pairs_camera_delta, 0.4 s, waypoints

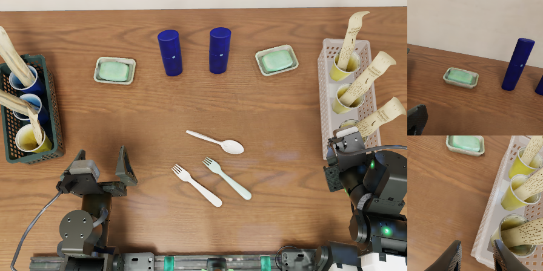R 293 27 748, -5 -56 82, 93 -34 -17, 27. L -217 39 731, -1 -92 40, 98 -9 -17, 92. Camera 900, 0 -32 -95

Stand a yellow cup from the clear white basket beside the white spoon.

R: position x=+47 y=-32 z=+5 rotation rx=-27.2 ry=+6.7 rz=-11.5 grip=-1
